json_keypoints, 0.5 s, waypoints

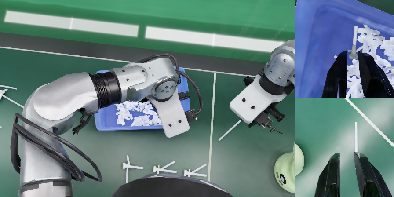R 257 -155 75, -48 10 -87, 63 73 -26, 16. L 264 26 24, -13 -9 -99, -49 87 -1, 15. Camera 115 38 686, 24 4 -97, 16 -99 0
{"right": {"points": [314.4, -166.5, 179.7, 245.7, -167.6, 79.6, 268.4, -141.5, 70.2]}, "left": {"points": [279.3, 36.8, 142.2, 255.1, 41.5, 23.5, 272.1, 11.5, 23.8]}}

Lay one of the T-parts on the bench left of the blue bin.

{"right": {"points": [314.3, -166.4, 179.6, 245.5, -167.5, 79.6, 268.4, -141.3, 70.1]}, "left": {"points": [277.8, 39.6, 128.9, 253.4, 46.9, 10.3, 270.8, 16.5, 10.1]}}
